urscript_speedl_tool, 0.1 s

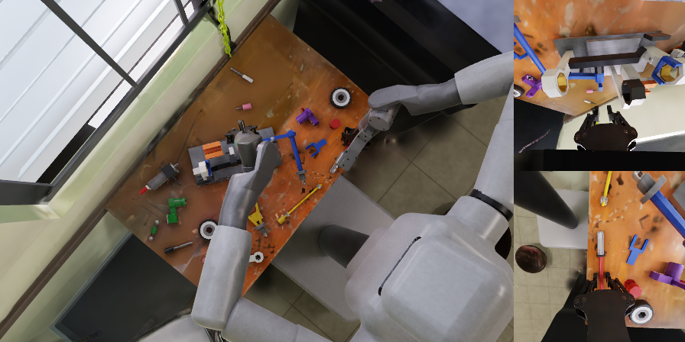R 294 1317 165, -14 97 -21, -84 -1 54, 21. L -36 1188 189, -14 92 35, -96 -5 -27, 20. Camera 1330, 1 100 7, 100 -1 0

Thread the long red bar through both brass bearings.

speedl(in_tool([0.001, 0.000, 0.004, 0.00, 0.00, 0.00]), a=5) # right
rq_move(186) # right
speedl(in_tool([0.000, 0.000, 0.000, 0.00, 0.00, 0.00]), a=5) # left
rq_move(185) # left
